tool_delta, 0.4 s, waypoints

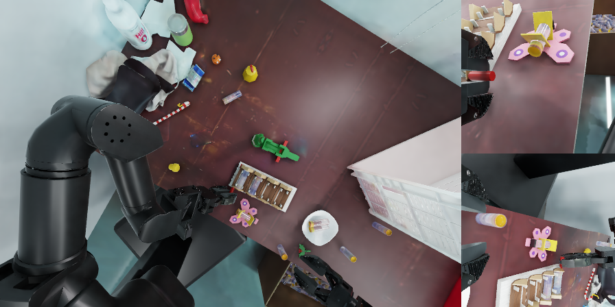R 240 680 -426, -71 60 37, 39 -10 91, 39. L -6 745 -191, 62 78 -5, -72 60 35, 13. Camera 778, 0 100 -5, 100 0 0

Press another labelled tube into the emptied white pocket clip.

R486485515494508518501 L500500500500500500487
